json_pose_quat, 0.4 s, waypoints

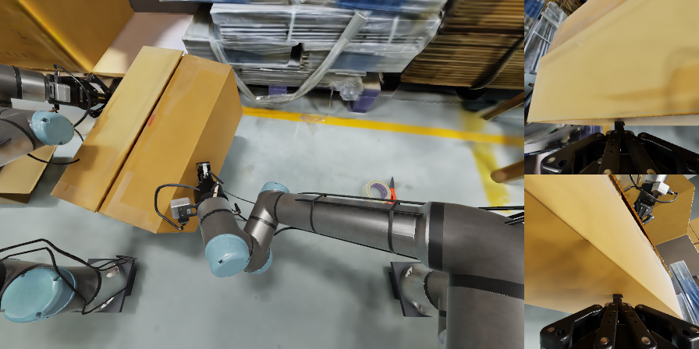R 331 180 344, 83 40 -39, 48 -13 87, 0. L 562 476 367, 43 -56 -71, -74 23 -63, 0. Camera 74 -8 854, 41 1 -91, 1 -100 -1
{"right": {"position": [0.331, 0.180, 0.344], "rotation": [0.209, 0.555, 0.624, 0.509], "gripper": 0.000}, "left": {"position": [0.562, 0.476, 0.367], "rotation": [0.037, -0.488, 0.785, -0.381], "gripper": 0.000}}

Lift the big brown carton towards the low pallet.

{"right": {"position": [0.338, 0.187, 0.344], "rotation": [0.204, 0.547, 0.631, 0.511]}, "left": {"position": [0.558, 0.483, 0.368], "rotation": [0.037, -0.493, 0.780, -0.384]}}
